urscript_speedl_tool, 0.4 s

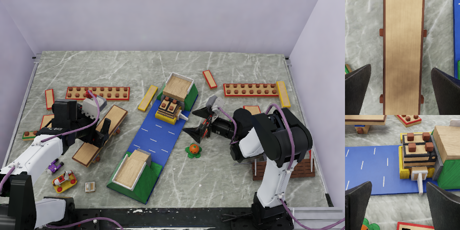R 91 885 521, -89 9 45, 46 1 89, 78. L -239 894 481, 36 70 61, 88 -2 -48, 86. Camera 974, 3 85 52, 100 -3 0

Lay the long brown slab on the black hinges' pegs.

speedl(in_tool([0.000, 0.000, 0.000, 0.00, 0.00, 0.00]), a=5) # right
rq_move(26) # right
speedl(in_tool([-0.022, 0.009, 0.008, -0.01, -0.02, 0.02]), a=5) # left
rq_move(0) # left
